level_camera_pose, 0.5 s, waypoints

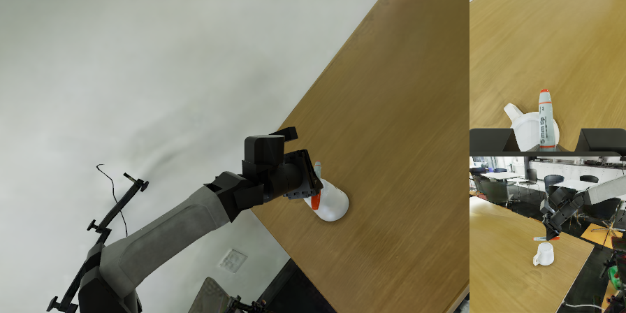R -147 421 361, 25 74 62, 91 2 -40, 18. Camera 547, -46 46 76, 71 71 0
R463605340525574562591502460018

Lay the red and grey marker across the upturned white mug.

R459606344530573561589502454000
